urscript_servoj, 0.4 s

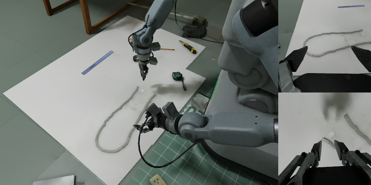R joints 20 91 -114 65 -46 35 -15, 456 -15 105, 1 0 -100, -66 75 0, 34. L joints 117 -61 -49 -113 -24 10 17, 299 342 228, 77 -20 -60, -25 -97 0, 101. Camera 56 864 1064, 29 -59 -75, -90 -44 0
servoj([0.3426, 1.5910, -1.9954, 1.1296, -0.8107, 0.6117, -0.2578]) # right
rq_move(170) # right
servoj([2.0457, -1.0645, -0.8606, -1.9786, -0.4169, 0.1685, 0.3020]) # left
rq_move(0) # left

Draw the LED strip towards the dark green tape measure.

servoj([0.3345, 1.5982, -2.0299, 1.1041, -1.6952, 0.5381, 0.2921]) # right
rq_move(172) # right
